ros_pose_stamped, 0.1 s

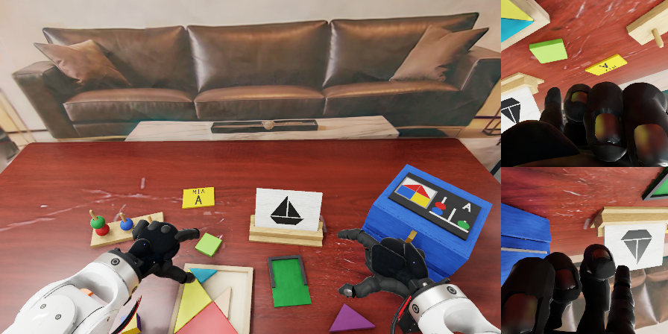R 427 -207 85, 10 66 -74, -96 26 10, 96, tips -93 -91 153, -74 -218 169, -30 -151 102, -14 -149 95, -3 -130 70. L 464 142 69, 14 -41 -90, 99 -3 16, 70, tips -57 113 204, -33 194 198, -1 133 118, 2 131 100, 14 126 84. Camera 165 -9 616, 73 1 -68, 1 -100 0
right_pose: {position: {x: 0.4271, y: -0.2070, z: 0.0846}, orientation: {x: -0.555, y: 0.751, z: 0.253, w: 0.253}}
right_gripper: {position: 0.0960}
right_thumb: {thumb_x: -0.0926, thumb_y: -0.0912, thumb_z: 0.1533}
right_index: {index_x: -0.0738, index_y: -0.2179, index_z: 0.1687}
right_middle: {middle_x: -0.0303, middle_y: -0.1508, middle_z: 0.1017}
right_ring: {ring_x: -0.0139, ring_y: -0.1492, ring_z: 0.0951}
right_little: {little_x: -0.0026, little_y: -0.1301, little_z: 0.0695}
left_pose: {position: {x: 0.4638, y: 0.1423, z: 0.0694}, orientation: {x: 0.711, y: 0.667, z: -0.092, w: 0.202}}
left_gripper: {position: 0.0703}
left_thumb: {thumb_x: -0.0568, thumb_y: 0.1132, thumb_z: 0.2044}
left_index: {index_x: -0.0326, index_y: 0.1940, index_z: 0.1983}
left_middle: {middle_x: -0.0009, middle_y: 0.1333, middle_z: 0.1179}
left_ring: {ring_x: 0.0022, ring_y: 0.1313, ring_z: 0.0996}
left_little: {little_x: 0.0143, little_y: 0.1259, little_z: 0.0835}

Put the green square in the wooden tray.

left_pose: {position: {x: 0.4883, y: 0.1356, z: 0.0639}, orientation: {x: 0.752, y: 0.638, z: -0.067, w: 0.153}}
left_gripper: {position: 0.0709}
